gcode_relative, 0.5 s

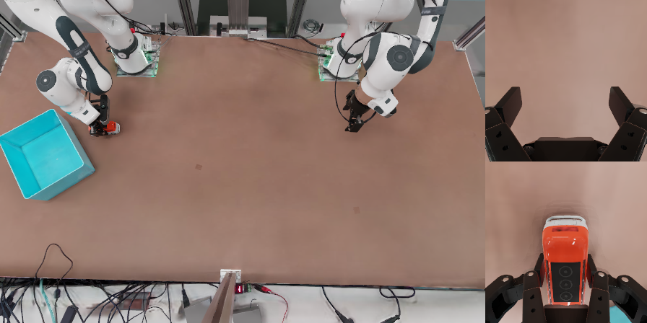R 372 -592 25, -1 1 -100, 99 15 -1, 51. L 388 438 171, -1 0 -100, 100 -1 -1, 87. Camera 860 28 1031, -32 0 -95, -2 100 1

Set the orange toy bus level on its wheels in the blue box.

T1 G91 G1 X-0.4 Y0.1 Z0.1 A0.0 B0.0 C0.0 S10.6
